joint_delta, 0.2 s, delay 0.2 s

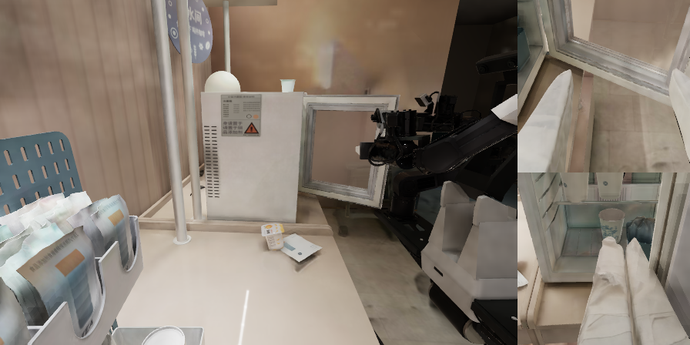R joints -10 15 -40 22 3 -2, 101 -342 357, 99 -11 0, -11 -99 -1, 0. L joints -52 116 -73 -37 -38 5, 245 -149 298, -1 -99 -12, -100 1 2, 57. Camera 559 550 428, 1 -96 -28, -100 -1 0

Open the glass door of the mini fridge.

R527489486520389494500 L642398544599487530530
